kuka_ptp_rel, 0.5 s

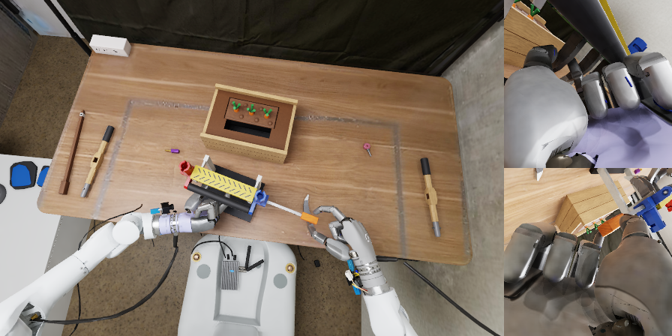R joints -102 -46 12 -120 1 15 -3, 402 -208 168, 29 80 -52, -93 36 2, 31, tips -64 -140 231, -60 -179 231, -30 -142 132, -10 -145 128, 10 -152 121. L joints 37 55 59 -84 159 47 28, 488 62 118, 90 -36 26, -38 -92 4, 19, tips -53 158 213, -52 185 215, -24 158 120, -4 160 116, 15 166 107. Camera 337 -46 882, 26 2 -96, 8 -100 0

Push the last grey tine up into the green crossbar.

R: PTP_REL {A1 -7.61, A2 -0.10, A3 10.90, A4 -3.19, A5 1.04, A6 0.70, A7 2.52}
R: GRIP(32.9)
L: PTP_REL {A1 6.41, A2 8.32, A3 -0.99, A4 -8.46, A5 2.80, A6 1.86, A7 -6.22}
L: GRIP(21.0)
